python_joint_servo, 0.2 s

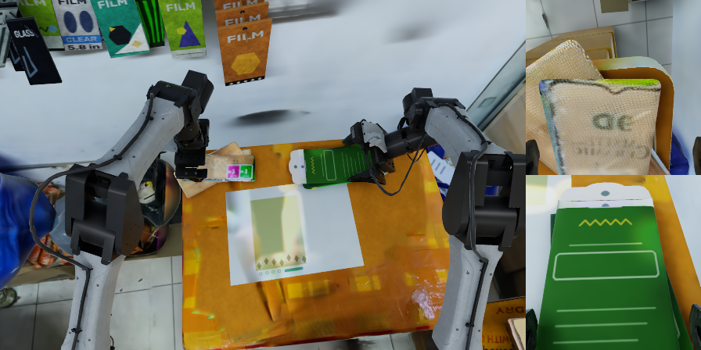R joints -4 141 108 -63 -51 -98, 452 -207 35, -2 78 -63, 100 3 0, 98. L joints -18 142 125 -71 1 -109, 458 155 31, 1 -2 -100, 100 1 1, 97. Camera 47 5 843, 41 0 -91, -1 -100 0
right.servo_j([-0.061, 2.465, 1.893, -1.105, -0.885, -1.707])
right.gripper.move(0.098)
left.servo_j([-0.319, 2.487, 2.177, -1.247, 0.015, -1.898])
left.gripper.move(0.097)

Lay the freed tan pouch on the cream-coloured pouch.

right.servo_j([-0.061, 2.486, 1.983, -1.177, -0.885, -1.706])
left.servo_j([-0.319, 2.538, 2.299, -1.337, 0.017, -1.899])
left.gripper.move(0.098)
